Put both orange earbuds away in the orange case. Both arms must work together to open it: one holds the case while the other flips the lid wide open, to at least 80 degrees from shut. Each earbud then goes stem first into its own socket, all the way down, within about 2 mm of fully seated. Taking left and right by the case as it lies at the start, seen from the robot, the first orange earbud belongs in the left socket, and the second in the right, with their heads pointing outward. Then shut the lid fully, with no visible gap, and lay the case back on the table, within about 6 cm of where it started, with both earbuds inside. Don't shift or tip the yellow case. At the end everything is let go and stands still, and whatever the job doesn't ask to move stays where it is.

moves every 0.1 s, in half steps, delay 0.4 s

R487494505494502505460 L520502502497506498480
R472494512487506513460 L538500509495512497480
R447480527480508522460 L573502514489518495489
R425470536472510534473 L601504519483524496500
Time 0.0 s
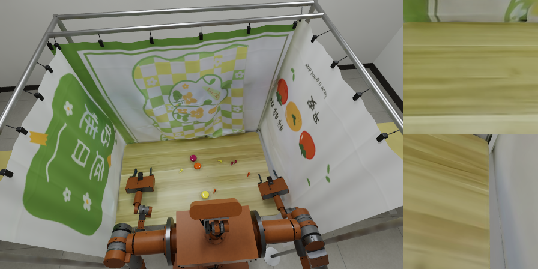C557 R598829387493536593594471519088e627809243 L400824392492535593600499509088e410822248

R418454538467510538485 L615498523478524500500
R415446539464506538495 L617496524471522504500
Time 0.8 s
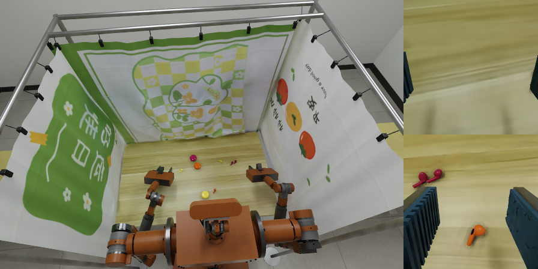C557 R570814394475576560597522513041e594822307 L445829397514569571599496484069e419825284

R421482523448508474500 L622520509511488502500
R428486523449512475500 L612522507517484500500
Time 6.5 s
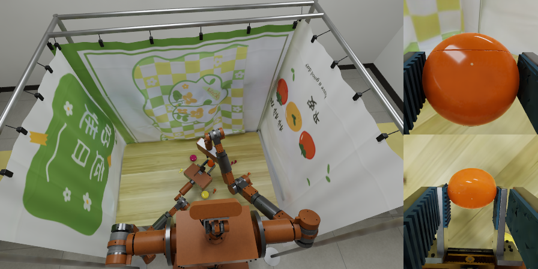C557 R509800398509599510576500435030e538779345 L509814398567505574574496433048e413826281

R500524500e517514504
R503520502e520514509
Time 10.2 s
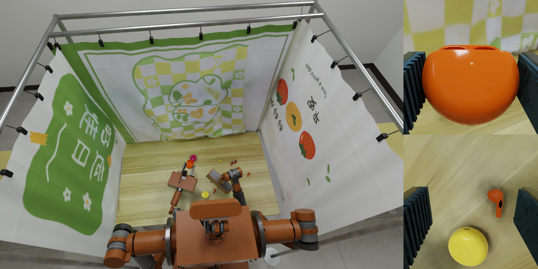C557 R516835367485597520574525438051e559816306 L473814395530505595595497470048e436821248

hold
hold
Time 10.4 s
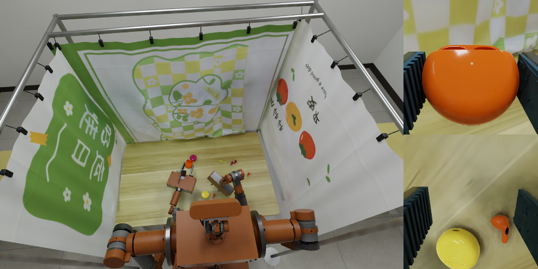C557 R516837366482597519574526438051e560817303 L473814395530505595595497470048e436821248

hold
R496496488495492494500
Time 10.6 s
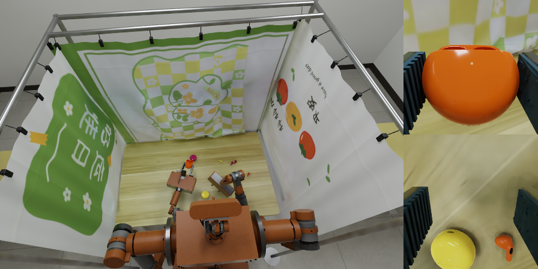C557 R516837366482596519574526438051e561817303 L473814395530505595595497470048e436821248

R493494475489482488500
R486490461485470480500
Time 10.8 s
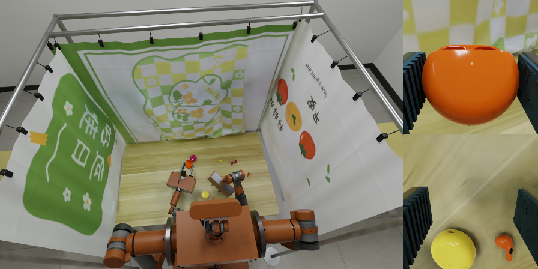C557 R516837365483597518575524438051e561817303 L473814395530505595595497470048e436821248

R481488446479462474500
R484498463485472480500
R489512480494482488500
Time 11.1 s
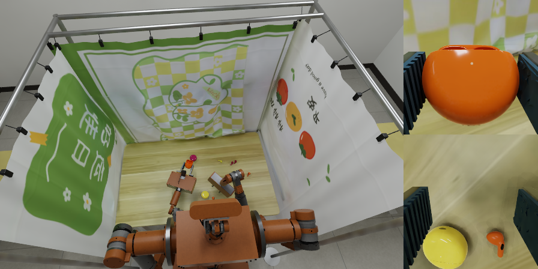C557 R516837363486598514578520441051e559816306 L473814395530505595595497470048e436821248

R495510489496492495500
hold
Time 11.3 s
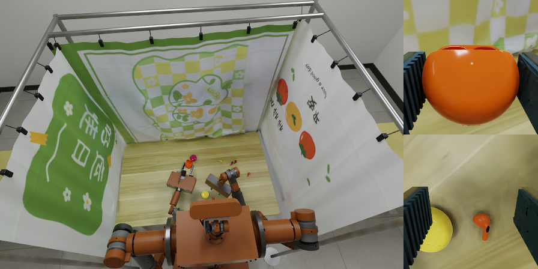C557 R514836357494600504588507453051e557814309 L473814395530505595595497470048e436821248

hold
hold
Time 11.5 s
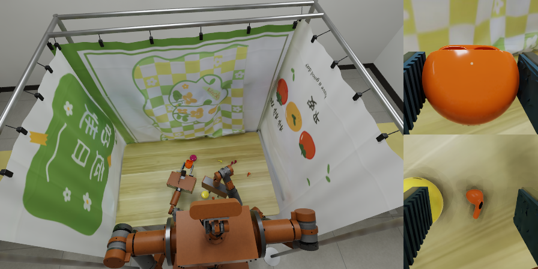C557 R512837354499600501591501460051e555813311 L473814395530505595595497470048e436821248

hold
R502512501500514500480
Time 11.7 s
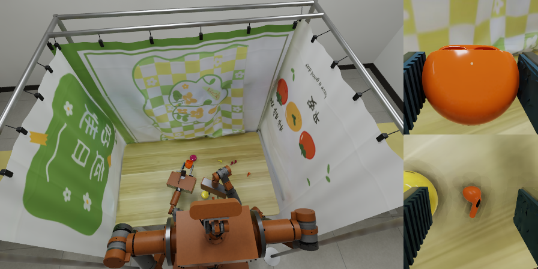C557 R512837354499600500592501460051e555813311 L473814395530505595595497470048e436821248

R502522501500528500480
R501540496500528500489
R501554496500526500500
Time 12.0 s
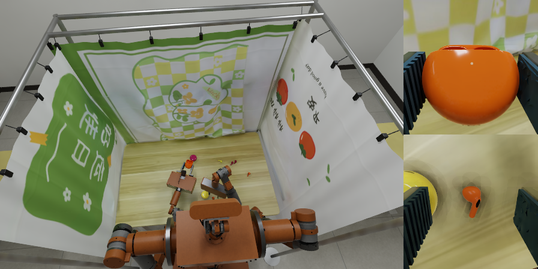C557 R513838354500600500591501458046e555813311 L473814395530505595595497470048e436821248

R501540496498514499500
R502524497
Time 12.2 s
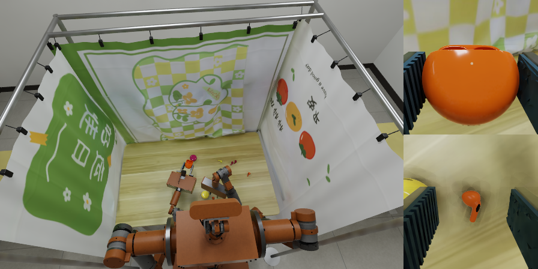C557 R513839354500600501587500451034e555813309 L473814395530505595595497470048e436821248

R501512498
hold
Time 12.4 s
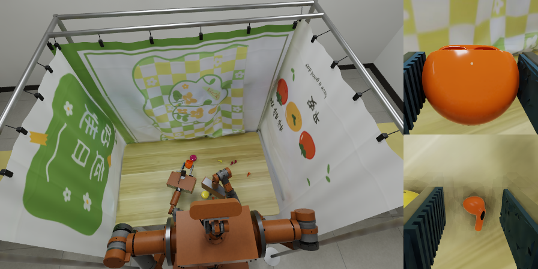C557 R512846354500600501581501442033e555814305 L473814395530505595595497470048e436821248

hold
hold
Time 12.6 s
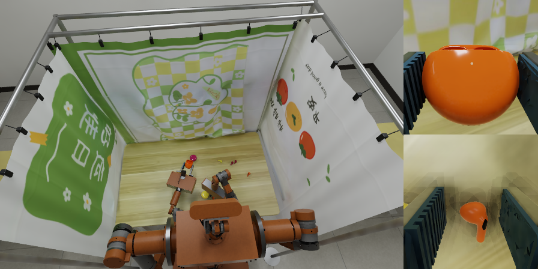C557 R512847354500600501581501442033e555815304 L473814395530505595595497470048e436821248

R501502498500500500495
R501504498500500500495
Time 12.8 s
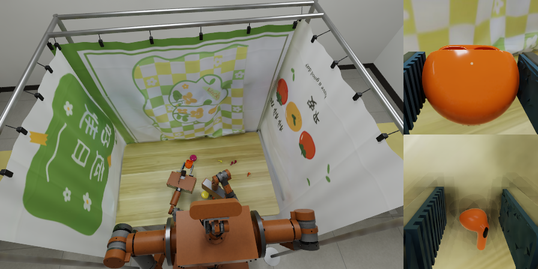C557 R513848354500600500581500441033e556815303 L473814395530505595595497470048e436821248

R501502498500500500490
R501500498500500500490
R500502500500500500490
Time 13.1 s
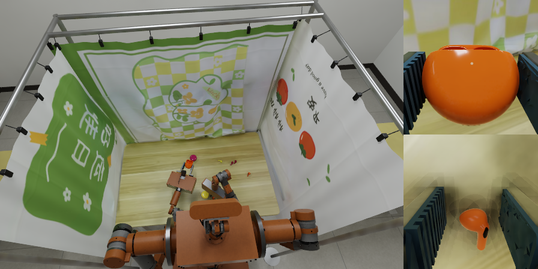C557 R513848354500600500581500441031e556815303 L473814395530505595595497470048e436821248

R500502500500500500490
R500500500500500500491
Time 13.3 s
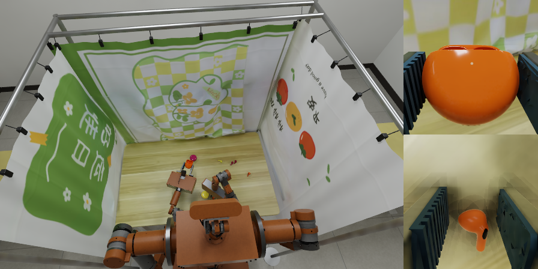C557 R513848354500600500581500441025e556815303 L473814395530505595595497470048e436821248

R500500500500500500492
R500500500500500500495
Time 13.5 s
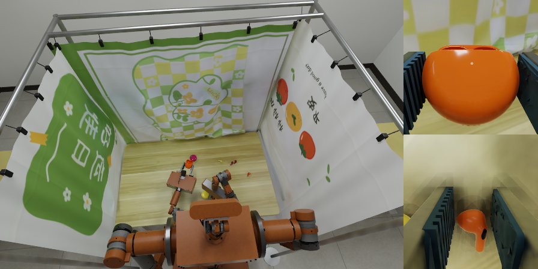C557 R513849354500600500581500441018e556815303 L473814395530505595595497470048e436821248

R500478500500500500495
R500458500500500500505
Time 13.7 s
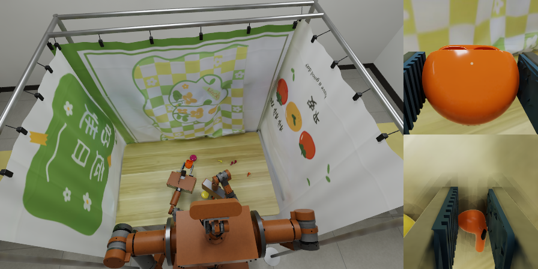C557 R513849354500600500581500441016e556815303 L473814395530505595595497470048e436821248

R506434531504502498500
R511412558507504493500
